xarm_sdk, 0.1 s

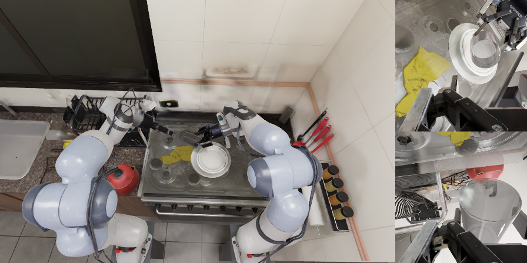R 472 8 244, -17 87 -46, -98 -10 19, 68. L 467 144 326, 2 -74 -67, -57 -56 60, 80. Camera -95 -1 1251, 53 -1 -85, 3 -100 3
right.set_servo_cartesian([472.1, 8.3, 244.2, 157.7, 60.5, -104.0])
right.set_gripper_position(655)
left.set_servo_cartesian([466.6, 143.7, 326.1, 138.1, -25.9, -24.4])
left.set_gripper_position(769)

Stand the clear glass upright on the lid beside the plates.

right.set_servo_cartesian([463.6, 32.6, 231.8, 129.7, 44.1, -139.0])
right.set_gripper_position(270)
left.set_servo_cartesian([450.5, 213.4, 383.9, 143.4, -26.8, -26.2])
left.set_gripper_position(767)
